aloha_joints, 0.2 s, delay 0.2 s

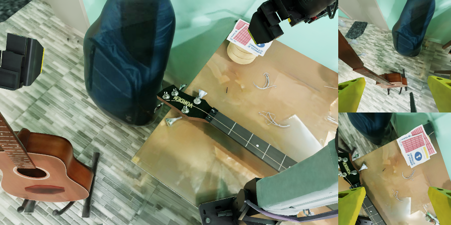R joints -20 98 102 -79 -6 -38, 343 -334 226, 27 1 -96, 31 -95 8, 94. L joints -15 68 78 -59 -6 10, 301 166 285, 65 -7 -76, -32 -93 -19, 94. Camera 56 -12 545, 37 -17 -91, -20 -98 10
[-0.270, 1.192, 1.364, -1.038, -0.110, 0.169, 1.00, -0.344, 1.718, 1.782, -1.382, -0.101, -0.655, 1.00]

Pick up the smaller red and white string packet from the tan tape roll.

[-0.446, 1.174, 1.215, -0.720, -0.252, 0.242, 1.00, -0.364, 1.947, 1.943, -1.399, -0.052, -0.924, 1.00]
